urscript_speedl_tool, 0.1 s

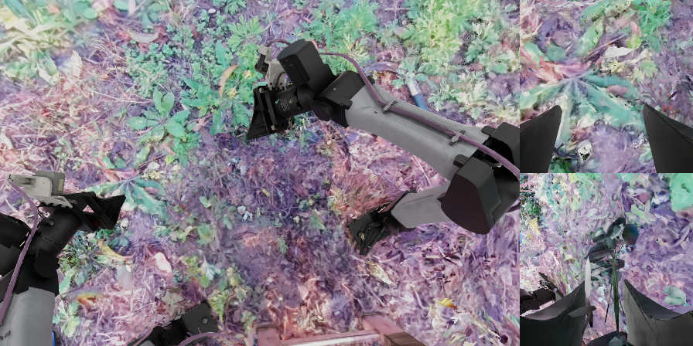R -19 630 206, -77 64 -4, 58 72 38, 33. L -357 629 57, 22 55 80, 97 -22 -12, 79. Camera 940, -1 99 17, 100 1 0

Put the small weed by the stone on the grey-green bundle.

speedl(in_tool([-0.007, -0.072, 0.071, 0.45, -0.03, 0.08]), a=5) # right
rq_move(255) # right
speedl(in_tool([0.031, 0.089, 0.041, -0.54, 0.15, 0.47]), a=5) # left
rq_move(22) # left
